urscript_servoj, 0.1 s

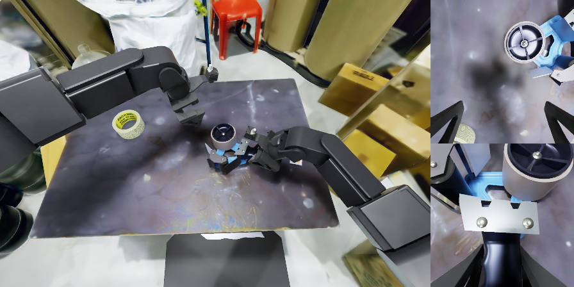R joints -9 22 25 -89 -24 43 57, 461 -97 53, 20 49 -85, 92 -40 -2, 40. L joints 56 -30 -74 84 61 -19 -72, 565 89 168, 6 -21 -98, -94 -34 2, 99. Torso joints 20. Base. Camera 212 24 613, 48 0 -88, -4 -100 -2
servoj([-0.1615, 0.3811, 0.4447, -1.5570, -0.4104, 0.7564, 1.0009]) # right
rq_move(154) # right
servoj([0.9800, -0.5218, -1.2938, 1.4664, 1.0595, -0.3240, -1.2596]) # left
rq_move(4) # left
set_torso([0.020])
set_base([0.000, 0.000, 0.0000])

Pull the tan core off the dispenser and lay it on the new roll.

servoj([-0.1681, 0.3777, 0.4439, -1.5647, -0.4109, 0.7571, 0.9973]) # right
rq_move(255) # right
servoj([1.0097, -0.4602, -1.3367, 1.4642, 1.0612, -0.3270, -1.2481]) # left
rq_move(0) # left
